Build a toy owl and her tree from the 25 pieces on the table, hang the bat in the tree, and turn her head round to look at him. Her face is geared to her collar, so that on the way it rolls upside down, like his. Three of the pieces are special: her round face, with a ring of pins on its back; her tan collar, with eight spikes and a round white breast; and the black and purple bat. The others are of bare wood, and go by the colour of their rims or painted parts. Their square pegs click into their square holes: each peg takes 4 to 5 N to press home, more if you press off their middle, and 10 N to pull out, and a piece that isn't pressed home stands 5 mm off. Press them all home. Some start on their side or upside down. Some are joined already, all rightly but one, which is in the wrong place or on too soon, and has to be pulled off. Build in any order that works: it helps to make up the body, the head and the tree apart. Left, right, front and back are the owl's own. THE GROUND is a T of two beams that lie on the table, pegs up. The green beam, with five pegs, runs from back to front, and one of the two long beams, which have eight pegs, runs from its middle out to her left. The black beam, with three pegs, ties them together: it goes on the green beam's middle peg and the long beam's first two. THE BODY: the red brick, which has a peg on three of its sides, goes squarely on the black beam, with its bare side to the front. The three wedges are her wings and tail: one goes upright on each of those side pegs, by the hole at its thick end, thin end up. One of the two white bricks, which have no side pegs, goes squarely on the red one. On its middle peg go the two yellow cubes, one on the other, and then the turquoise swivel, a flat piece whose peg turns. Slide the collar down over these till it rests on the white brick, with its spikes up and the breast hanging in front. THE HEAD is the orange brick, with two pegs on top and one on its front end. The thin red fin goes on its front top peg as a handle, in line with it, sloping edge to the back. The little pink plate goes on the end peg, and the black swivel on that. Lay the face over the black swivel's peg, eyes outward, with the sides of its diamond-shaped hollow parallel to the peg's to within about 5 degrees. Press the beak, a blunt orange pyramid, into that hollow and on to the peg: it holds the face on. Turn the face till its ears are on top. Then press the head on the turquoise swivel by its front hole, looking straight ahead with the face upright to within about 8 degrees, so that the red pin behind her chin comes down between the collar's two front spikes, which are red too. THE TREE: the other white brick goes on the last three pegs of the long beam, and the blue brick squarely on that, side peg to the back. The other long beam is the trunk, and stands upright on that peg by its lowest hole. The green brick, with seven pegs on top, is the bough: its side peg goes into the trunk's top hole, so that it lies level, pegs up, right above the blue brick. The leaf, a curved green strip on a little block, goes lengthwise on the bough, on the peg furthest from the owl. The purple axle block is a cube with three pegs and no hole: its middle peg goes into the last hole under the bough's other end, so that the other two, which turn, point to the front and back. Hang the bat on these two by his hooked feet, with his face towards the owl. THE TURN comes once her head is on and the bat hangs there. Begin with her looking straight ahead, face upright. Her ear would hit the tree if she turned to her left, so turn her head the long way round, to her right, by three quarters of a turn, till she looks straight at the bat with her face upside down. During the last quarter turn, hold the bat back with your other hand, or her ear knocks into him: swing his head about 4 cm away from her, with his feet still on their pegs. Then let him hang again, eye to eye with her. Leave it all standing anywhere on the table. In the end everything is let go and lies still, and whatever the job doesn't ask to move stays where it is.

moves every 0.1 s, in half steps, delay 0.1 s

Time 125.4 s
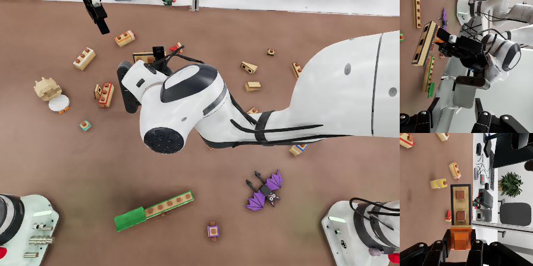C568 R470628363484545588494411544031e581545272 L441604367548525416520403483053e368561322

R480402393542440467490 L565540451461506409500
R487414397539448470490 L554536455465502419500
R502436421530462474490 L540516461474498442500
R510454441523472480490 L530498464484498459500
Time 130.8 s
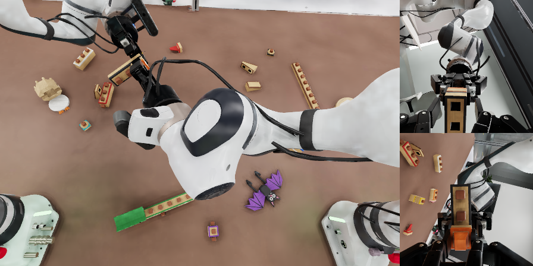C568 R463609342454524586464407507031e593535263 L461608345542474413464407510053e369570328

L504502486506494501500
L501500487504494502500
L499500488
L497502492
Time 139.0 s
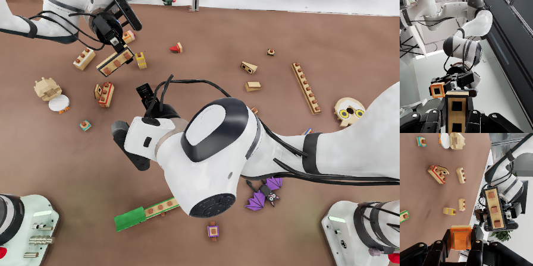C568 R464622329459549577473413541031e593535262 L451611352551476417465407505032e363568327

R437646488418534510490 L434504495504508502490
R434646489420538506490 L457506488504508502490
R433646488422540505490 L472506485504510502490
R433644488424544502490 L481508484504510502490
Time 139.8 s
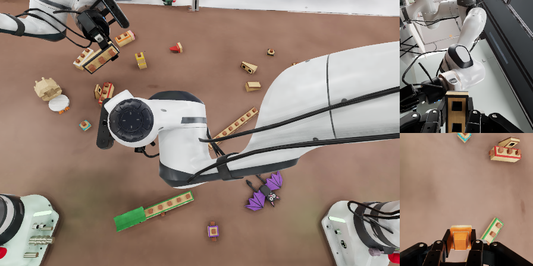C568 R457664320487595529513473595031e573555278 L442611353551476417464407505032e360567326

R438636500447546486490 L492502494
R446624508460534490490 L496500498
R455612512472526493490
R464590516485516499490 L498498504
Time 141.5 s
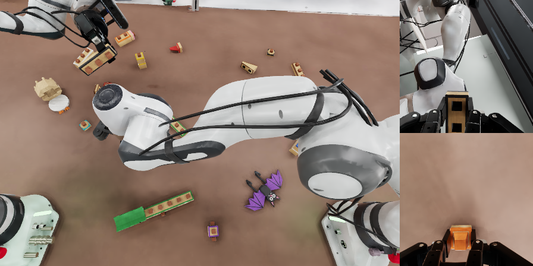C568 R448696318500600500537500593031e558587288 L441611352548478415465406504032e360567326

R497502505
hold
hold
hold
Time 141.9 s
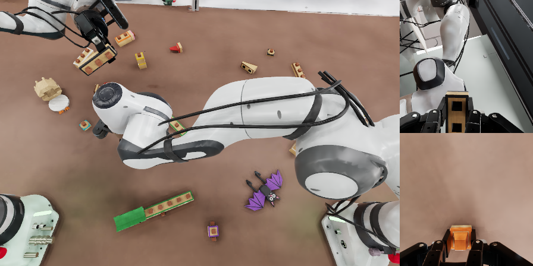C568 R448696319500600500538500592031e557589288 L441611352548478415465406505032e360567326

hold
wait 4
R503500499502500501515
R503500499502500501515
R503500499502500501515
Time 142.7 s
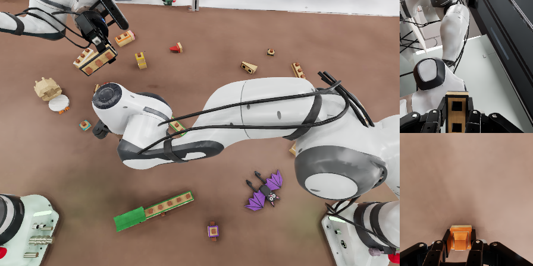C568 R448696319500600500538500592034e557589288 L441611352548477415465407505032e360568326

R503500499502500501509
hold
R501496503
R502494505
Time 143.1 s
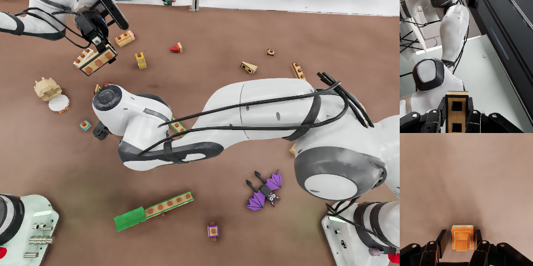C568 R448697318500600500538500592046e557589287 L441611352548477415465407505032e360568326

R503494504
R504494502
R504494502
R504494500
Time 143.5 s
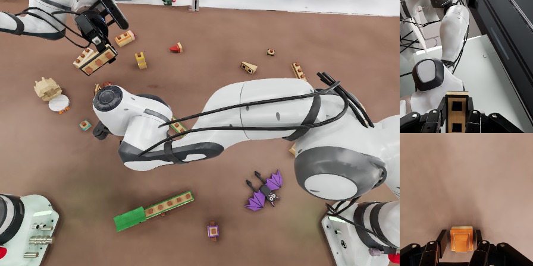C568 R447697319499600501538500592046e557589287 L441611352548477415465407505032e360568326

R504490502
R504488502
R504476502
R503468499
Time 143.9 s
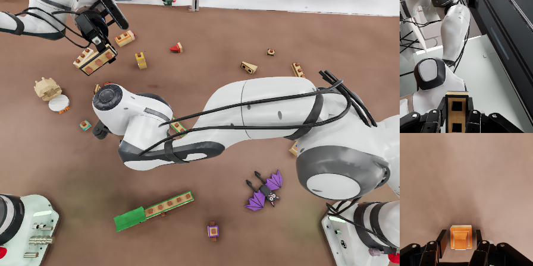C568 R448695319499600501538499592046e557587287 L441611352548477415465406505032e360568326

R504454497
R505442494
R513424486508500502500
R519410478518502504500
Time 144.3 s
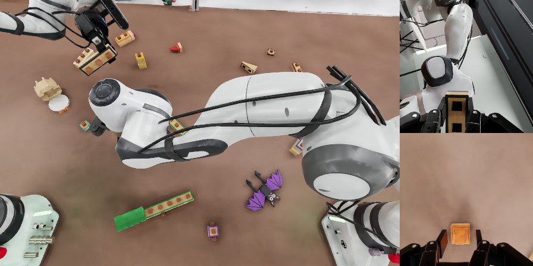C568 R447689320498600503538498592046e559583287 L441611352548478415465406505032e360568326

R529390467535504510500 L505498494497502505490
R538374456550504515500 L511498485495504511490
R549360448562506518507 L525500461489510528490
R559350441569506522507 L537500440485516542490
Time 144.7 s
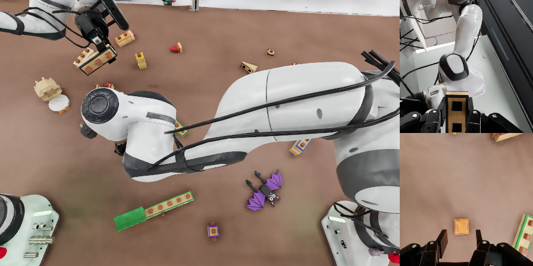C568 R447674317491597521541484590046e564568280 L441611351548477415468405507032e360567326

R563344441572506525507 L553502410481522559490
R562342443571506527500 L565502389479526572490
R557344445570506529500 L570500374480526581490
R552346447570506529500 L569500367481526586490
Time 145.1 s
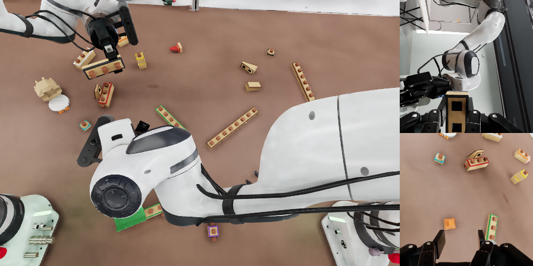C568 R454651309480580557547457577053e574548264 L449611342542479412496403522032e365564325

R547344451572506530500 L565500367482524589490
R543342452572506530500 L561502370482522589490
R537344455572504530500 L553502383486518582490
R533346458570504529500 L546502398487512574490
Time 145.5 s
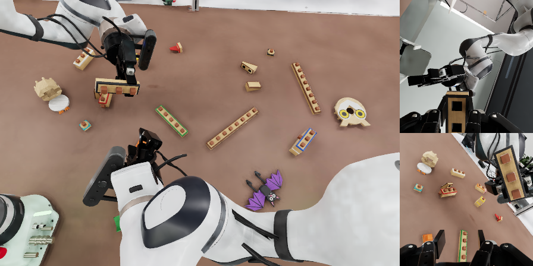C568 R461628302472549582557440556053e584539253 L460611324534485407542414529032e373557319

R522370473559504525500 L533500425491506557490
R513392486549502523500 L524498445494500541490
R500426504533502515500 L514496469497494525490
R492452521522502510500 L507494486498490514490
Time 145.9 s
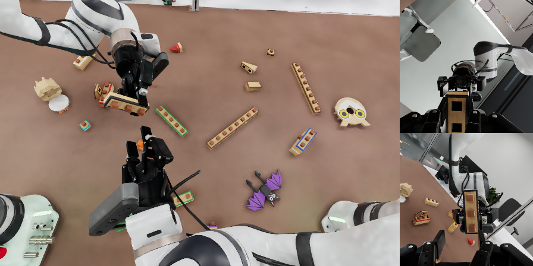C568 R465610298468519593566434536053e589536248 L465612313528490405566430527032e378552314

R487472523513502506500 L505494494499490506490
R486480520507502503500 L506494496500490504490
R485486513 L506492496501490503490
R484490506 L507492494501490503490
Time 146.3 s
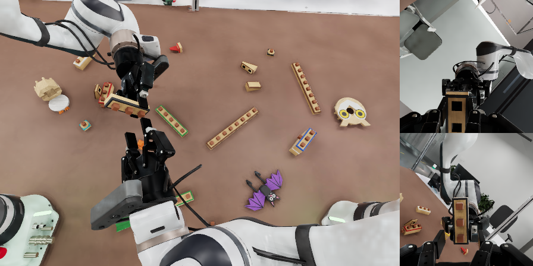C568 R466607301468512594568434532053e589536248 L465612312529490405569433527032e378551313

R484492501 L505494494501490503490
R484492501 L503496493501494503490
R483492499 L501498494
R483492499 L502498496
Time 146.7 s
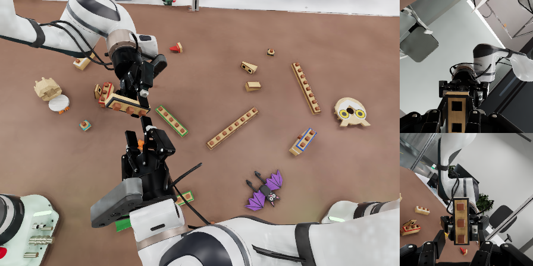C568 R466607302468512594568433531053e589536248 L466611312533491406569434530032e378549311

R485492499
R485494499
R487498500 L501504503
R489502499 L500502504
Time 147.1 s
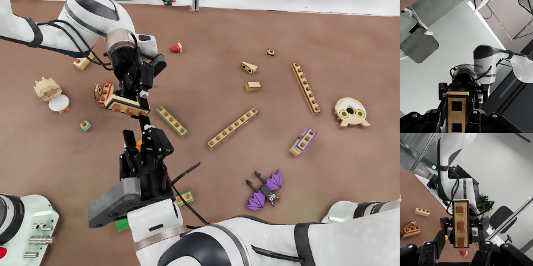C568 R465605302468511594568434531053e588536248 L466611311533492406569434530032e378548310

R494504499 L500502504
R496502498 L500502504
hold
R501498498
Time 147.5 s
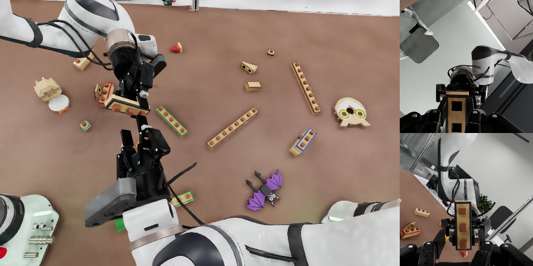C568 R463606302468511594569434530053e587537248 L466611311533492406569434530032e378548310

R504496497
R504496497
R504498497
R504498497
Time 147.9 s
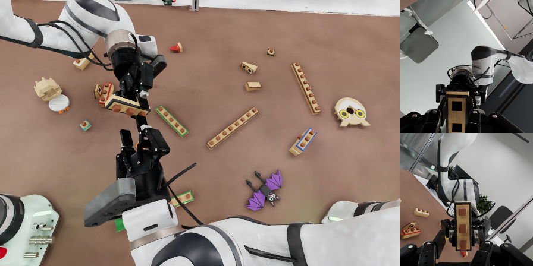C568 R463606302469510594569434530053e587538248 L466611311533491406569434530032e378548310

R504498497
R504498500
R504498500
R504498500
